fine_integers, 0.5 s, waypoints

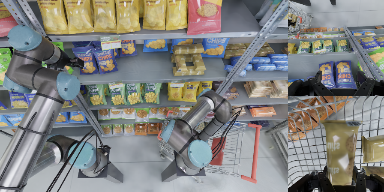R 318 -383 -702, -21 30 -93, -52 -84 -16, 59. L 366 331 309, 45 -2 -89, 2 100 -1, 88. Camera -160 -4 877, 53 -1 -85, -2 -100 1
31774,-38334,-70214,-27706,7395,4130,5948,36617,33078,30896,296,26692,-182,8758

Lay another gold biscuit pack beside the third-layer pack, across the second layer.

30691,-37126,-50342,-29840,-736,4031,5880,36619,33082,30898,295,26691,-180,8760
